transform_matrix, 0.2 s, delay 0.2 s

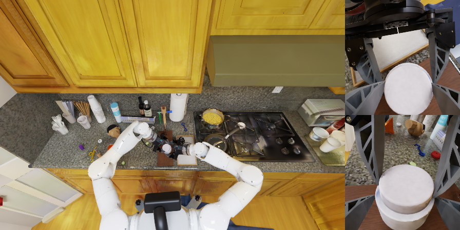R 493 -24 92, 38 76 -53, 92 -28 25, 78. L 493 -12 120, -5 -52 -85, -83 49 -25, 59. Camera -87 -37 1111, 67 -4 -74, -6 -100 -1
right matrix: -0.046 0.925 0.377 0.493 0.582 -0.282 0.763 -0.024 0.812 0.255 -0.525 0.092; gripper: 0.078
left matrix: -0.552 -0.832 -0.049 0.493 -0.697 0.493 -0.521 -0.012 0.458 -0.254 -0.852 0.120; gripper: 0.059

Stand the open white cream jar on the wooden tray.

right matrix: -0.041 0.926 0.374 0.495 0.573 -0.285 0.768 -0.020 0.818 0.246 -0.519 0.090; gripper: 0.027
left matrix: -0.553 -0.831 -0.051 0.492 -0.697 0.495 -0.519 -0.012 0.457 -0.252 -0.853 0.120; gripper: 0.018
